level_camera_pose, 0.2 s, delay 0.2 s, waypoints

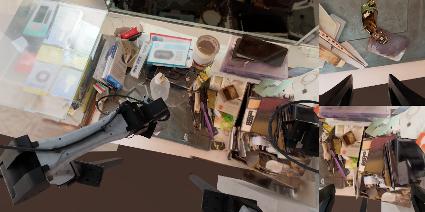R 373 443 51, 12 87 49, 98 -3 -19, 98. L -64 691 90, 2 100 5, 93 1 -38, 48. Camera 776, 0 97 25, 100 0 0
R593611263512587549598497481098 L484673273502600505593501462048

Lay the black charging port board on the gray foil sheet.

L507673265501600501544501410055
